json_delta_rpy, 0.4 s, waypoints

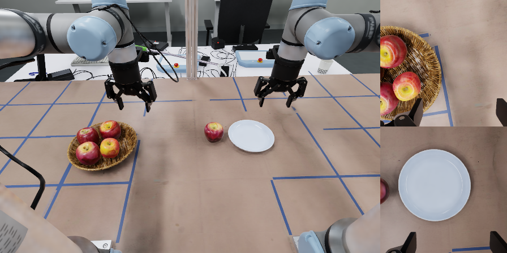R 465 -254 200, 0 0 -100, -8 -100 0, 88. L 449 209 211, 0 -1 -100, -18 -98 1, 88. Camera -90 43 625, 74 -2 -68, -3 -100 -1

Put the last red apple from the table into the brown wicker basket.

{"right": {"position": {"x": -2.9, "y": -8.4, "z": 6.0}, "grip": 1.00}, "left": {"position": {"x": 1.3, "y": -8.9, "z": 7.0}, "rotation": {"roll": 0.0, "pitch": 0.0, "yaw": 0.8}, "grip": 1.00}}
